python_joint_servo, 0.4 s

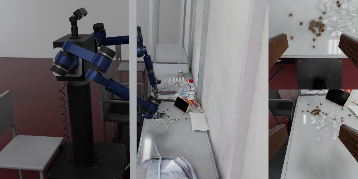R joints -27 36 -79 2 -45 64, 472 -178 110, 9 90 -43, 100 -10 1, 75. L joints -7 75 -82 -83 74 -86, 478 71 139, 26 0 -97, 0 -100 0, 75. Camera 513 -1776 858, -10 93 -34, 99 10 0
right.servo_j([-0.469, 0.623, -1.373, 0.038, -0.780, 1.120])
right.gripper.move(0.075)
left.servo_j([-0.118, 1.317, -1.427, -1.453, 1.286, -1.495])
left.gripper.move(0.075)

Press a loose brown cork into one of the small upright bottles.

right.servo_j([-0.547, 0.736, -1.248, 0.205, -0.816, 0.946])
right.gripper.move(0.050)
left.servo_j([-0.071, 1.368, -1.251, -1.539, 1.281, -1.070])
left.gripper.move(0.024)
